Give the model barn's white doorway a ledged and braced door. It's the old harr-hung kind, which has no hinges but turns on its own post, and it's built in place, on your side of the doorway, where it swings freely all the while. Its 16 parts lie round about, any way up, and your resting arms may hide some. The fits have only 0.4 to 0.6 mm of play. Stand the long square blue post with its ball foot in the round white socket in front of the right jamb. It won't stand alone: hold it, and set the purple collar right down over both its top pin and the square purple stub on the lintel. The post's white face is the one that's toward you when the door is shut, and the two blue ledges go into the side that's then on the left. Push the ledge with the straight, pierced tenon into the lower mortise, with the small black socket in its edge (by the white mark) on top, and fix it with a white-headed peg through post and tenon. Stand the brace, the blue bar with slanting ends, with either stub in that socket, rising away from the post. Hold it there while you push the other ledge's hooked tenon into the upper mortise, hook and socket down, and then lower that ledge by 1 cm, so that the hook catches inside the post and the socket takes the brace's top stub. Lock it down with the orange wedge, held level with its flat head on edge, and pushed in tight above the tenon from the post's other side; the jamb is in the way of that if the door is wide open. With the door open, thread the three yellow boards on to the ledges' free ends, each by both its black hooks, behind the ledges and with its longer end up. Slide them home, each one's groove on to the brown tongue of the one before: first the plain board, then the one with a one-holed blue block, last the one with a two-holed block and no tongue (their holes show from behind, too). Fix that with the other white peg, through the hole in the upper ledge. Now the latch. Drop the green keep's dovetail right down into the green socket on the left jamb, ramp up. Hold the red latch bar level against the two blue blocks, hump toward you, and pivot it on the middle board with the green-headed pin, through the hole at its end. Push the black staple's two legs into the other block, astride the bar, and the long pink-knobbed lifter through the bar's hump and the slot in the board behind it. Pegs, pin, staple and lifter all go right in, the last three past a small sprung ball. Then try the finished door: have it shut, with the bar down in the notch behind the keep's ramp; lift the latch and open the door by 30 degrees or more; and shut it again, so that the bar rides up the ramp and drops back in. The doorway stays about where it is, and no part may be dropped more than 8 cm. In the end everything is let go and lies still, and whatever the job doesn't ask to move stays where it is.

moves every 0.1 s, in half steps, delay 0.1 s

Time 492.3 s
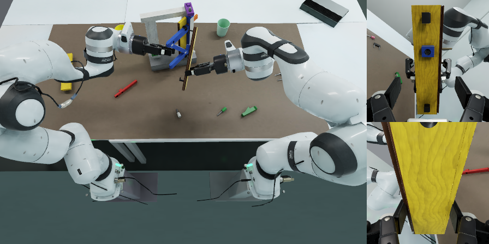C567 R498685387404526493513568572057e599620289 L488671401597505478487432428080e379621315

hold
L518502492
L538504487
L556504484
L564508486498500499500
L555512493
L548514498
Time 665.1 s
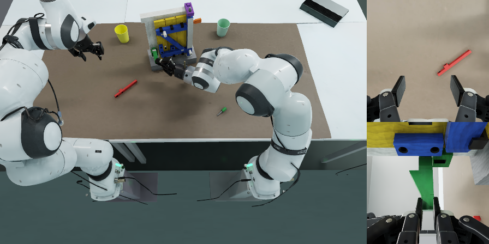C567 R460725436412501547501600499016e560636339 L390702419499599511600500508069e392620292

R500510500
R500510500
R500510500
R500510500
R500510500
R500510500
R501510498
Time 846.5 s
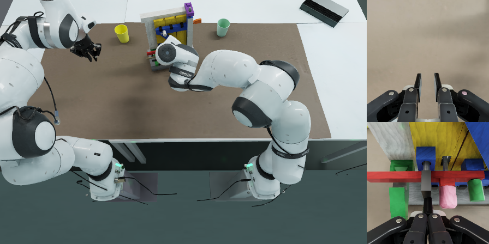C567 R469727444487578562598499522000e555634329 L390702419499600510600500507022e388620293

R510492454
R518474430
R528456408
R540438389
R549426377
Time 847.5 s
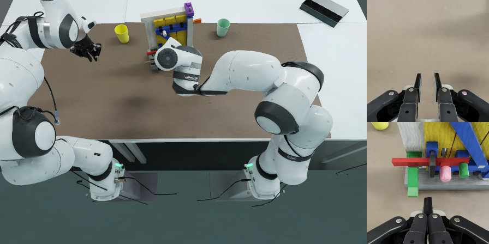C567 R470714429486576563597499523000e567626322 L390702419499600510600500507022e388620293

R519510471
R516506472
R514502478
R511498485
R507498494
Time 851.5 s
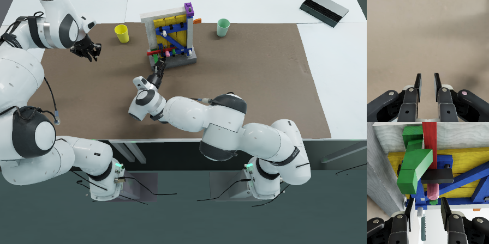C567 R471726437535502594504400501037e527659314 L390702419499600510600500507022e388620293

R508480501500506489500
R511484500499506491500
R512490498500504494500
R510496498
R505500498
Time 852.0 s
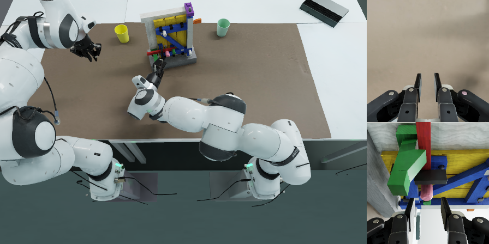C567 R471723437537500593500400500037e527660314 L390702419499600510600500507022e388620293

R503502497
R503502497
R503502497
R503502499
R504504500
R504504500
R504504500
R504504500
R504504500
R511502515
R514502528
R513502531
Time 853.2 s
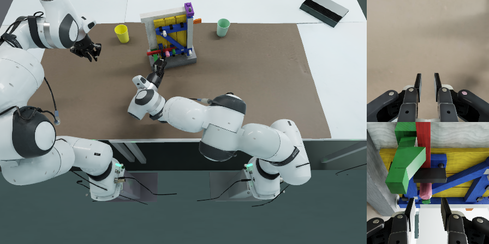C567 R473723438538499593499400499037e527660314 L390702419499600510600500507022e388620293

R511506535
R506508537
R504510536
R501510533
R498508532
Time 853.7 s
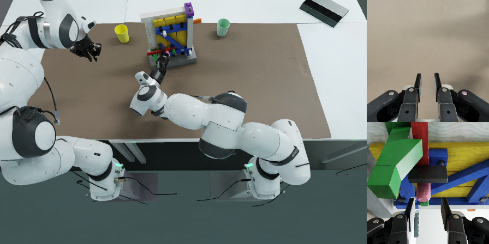C567 R476723442539500592500400500037e527660316 L390702419499600510600500507022e388620293

R495508528
R494506526
R492506525
R491504527
R490504524
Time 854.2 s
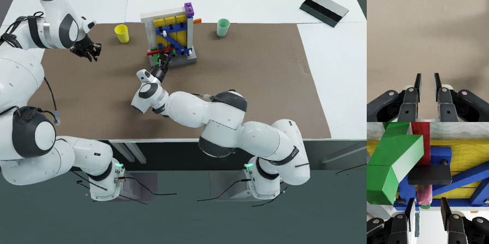C567 R478723445540500592500400501037e527660317 L390702419499600510600500507022e388620293

R487504521
R486504518
R484504517
R484504517
R485504515
R488504514
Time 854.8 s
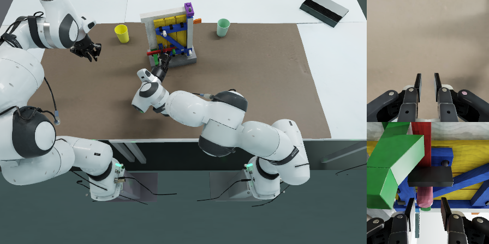C567 R477723446539501592499400501037e527660317 L390702419499600510600500507022e388620293

R489502511
R491500507
R492500503
R494500500
hold
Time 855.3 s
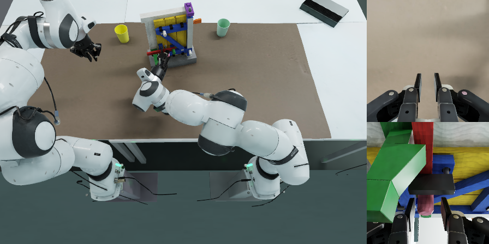C567 R476723447537500593499400501037e527660318 L390702419499600510600500507022e388620293

hold
hold
R504500500
R504498500
hold
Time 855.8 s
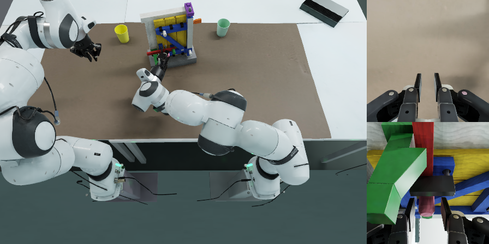C567 R476724448537500593500400500037e527661318 L390702419499600510600500507022e388620293

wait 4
R502498496500502500462
R502498496500502500462
R502500496500502500464
R501500498498502499479
R501500498498500499479
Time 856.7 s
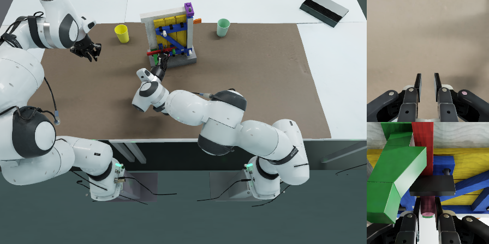C567 R476724447537500593500400500020e527661318 L390702419499600510600500507022e388620293

R500498500498500499479
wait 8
R502494501
R503490499
R503486499
R503484499
R503488499
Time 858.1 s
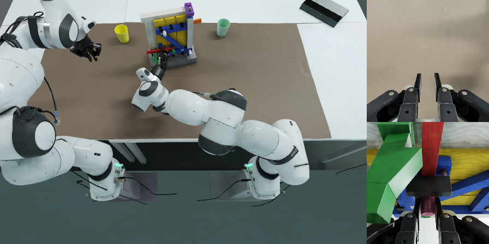C567 R476722447537500593500400501020e528660318 L390702419499600510600500507022e388620293

R503492499
R505496498
R505498498
R505498498
R505498498
R505498498
R505498498
R505498498
R505498498
R503498497
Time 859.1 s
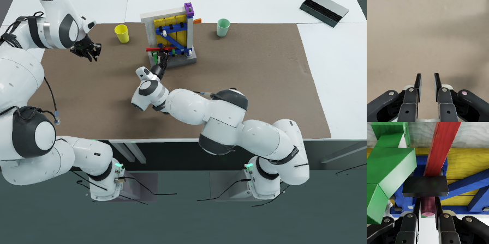C567 R476721447538501593500400501020e528659318 L390702419499600510600500507022e388620293

hold
hold
hold
hold
hold
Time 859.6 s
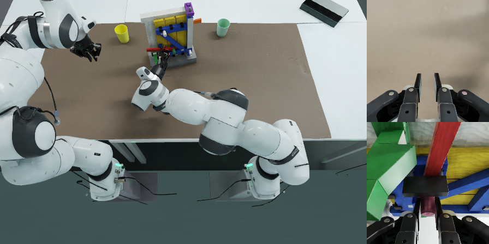C567 R476721447538501593499400501020e528659318 L390702419499600510600500507022e388620293

R501498498502496501490
R502498496
R502498494502492501490
R502498494501490503490
R504498495503490503490
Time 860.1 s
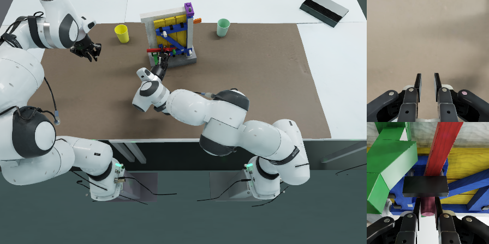C567 R477721446536500593497400501020e529658317 L390702419499600510600500507022e388620293

R505498493502488505490
R505498493502488505490
R506498492502490505490
R502498494501492507490
R502498496503494508490
